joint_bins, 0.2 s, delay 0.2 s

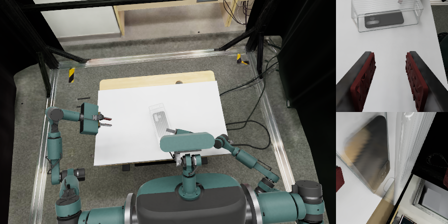R joints 161 -90 39 65 -118 22 -155, 428 21 70, 44 80 -40, -9 48 87, 86. L joints -162 -68 94 -95 -73 104 62, 462 353 215, 2 -73 -69, -100 -3 0, 25. Camera 32 56 1288, 39 -1 -92, -8 -100 -2

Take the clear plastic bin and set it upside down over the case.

128 131 130 133 126 132 131 255 128 128 128 128 128 128 128 77
